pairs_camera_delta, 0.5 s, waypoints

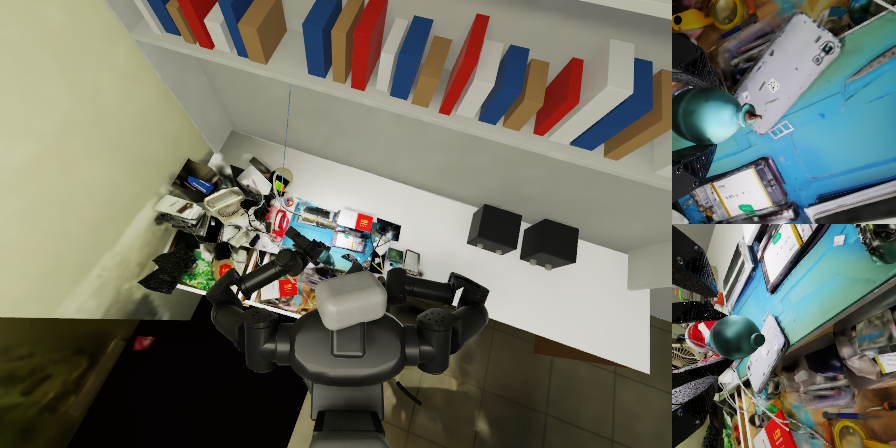R -2 180 1256, -59 -23 77, -62 74 -25, 79. L -56 153 1304, 26 29 92, 61 -79 8, 52. Camera 1369, -1 -33 -94

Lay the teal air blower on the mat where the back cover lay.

R: position x=-31 y=-11 z=+42 rotation rx=+0.0 ry=+0.1 rz=+0.0 grip=-1 | L: position x=+0 y=+0 z=+0 grip=-6
